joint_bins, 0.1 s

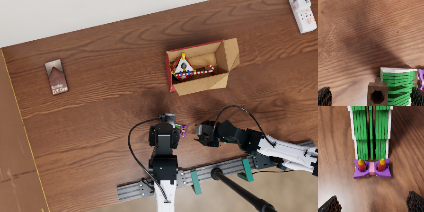R joints 55 84 27 17 -12 -9, 182 60 76, 26 72 -65, 94 -35 -1, 57. L joints -15 53 42 -47 2 7, 231 194 148, 50 -14 -86, -34 -94 -4, 65. Camera 209 220 1043, 12 -3 -99, -23 -97 0

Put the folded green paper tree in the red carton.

128 128 128 128 128 128 152 130 114 116 139 131 128 176
